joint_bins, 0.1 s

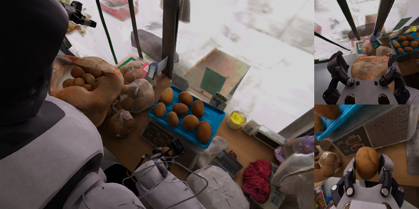R joints -6 -19 -42 -139 50 40 -42, 284 -195 108, 60 17 -78, -22 -90 -37, 64. L joints 65 -22 -106 -121 11 12 -74, 460 350 489, 79 -21 -57, -26 -97 1, 120. Camera 60 -326 958, 42 33 -85, 61 -79 0

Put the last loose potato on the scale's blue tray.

128 128 128 128 128 128 128 49 128 128 128 128 128 128 128 255
